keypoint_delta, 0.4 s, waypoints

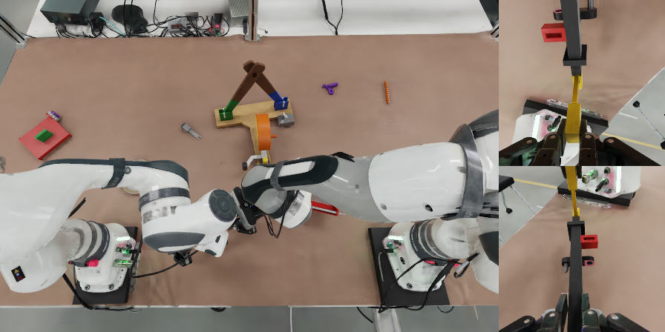R -74 840 108, -64 70 -32, -43 1 90, 16. L -240 767 26, -53 83 -20, 41 4 -91, 14. Camera 934, -1 94 35, 100 1 0

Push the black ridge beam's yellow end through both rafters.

R501500500493501516507501487 L497477501498503513509504488
